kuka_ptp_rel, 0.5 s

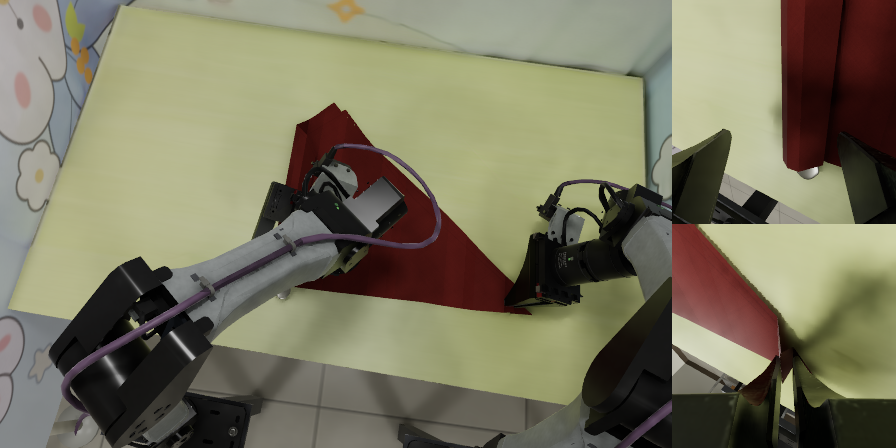R joints -20 115 71 -59 -25 -25, 269 -258 15, -5 47 -88, 2 -88 -47, 9. L joints -38 103 66 -52 -37 -32, 280 112 59, 38 46 -80, 1 -87 -49, 87. Camera 88 -3 802, 30 6 -95, 18 -98 0

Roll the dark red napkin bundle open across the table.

R: PTP_REL {A1 -0.08, A2 -0.11, A3 -0.16, A4 0.18, A5 -0.06, A6 0.32}
R: GRIP(0.0)
L: PTP_REL {A1 4.25, A2 -2.76, A3 -6.29, A4 5.73, A5 0.42, A6 4.93}
